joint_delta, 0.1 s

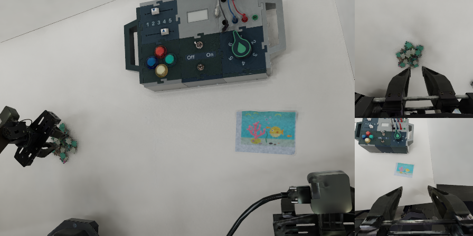R joints 14 -49 57 -6 51 9, 212 -258 246, 50 7 -86, 13 -99 -1, 68. L joints 18 12 40 -1 39 -35, 288 387 58, -2 -1 -100, 80 -60 -1, 30. Camera 292 -200 859, 7 29 -95, 2 -96 -29

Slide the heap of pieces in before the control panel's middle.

L502516473498510444499
